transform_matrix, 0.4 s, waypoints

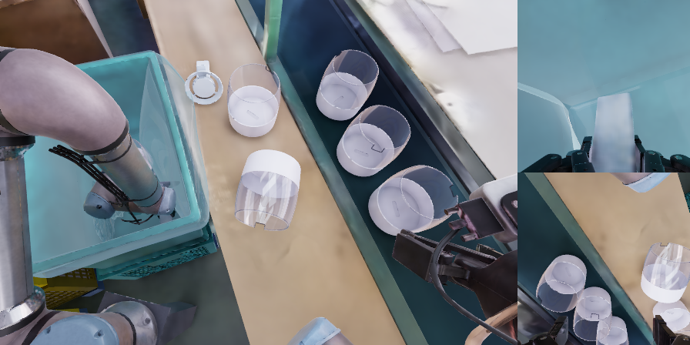R 256 -193 415, 48 -1 -88, -2 100 -2, 88. L 344 358 -240, -20 -36 -91, -29 91 -30, 44. Camera 150 31 740, 41 3 -91, 22 -97 6
right matrix: -0.879 -0.020 0.476 0.256 -0.027 1.000 -0.008 -0.193 -0.475 -0.020 -0.880 0.415; gripper: 0.088
left matrix: -0.938 -0.287 -0.196 0.344 -0.202 0.909 -0.364 0.358 0.283 -0.302 -0.911 -0.240; gripper: 0.044

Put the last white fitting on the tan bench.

left matrix: -0.938 -0.285 -0.195 0.343 -0.201 0.910 -0.362 0.359 0.281 -0.301 -0.911 -0.046; gripper: 0.004
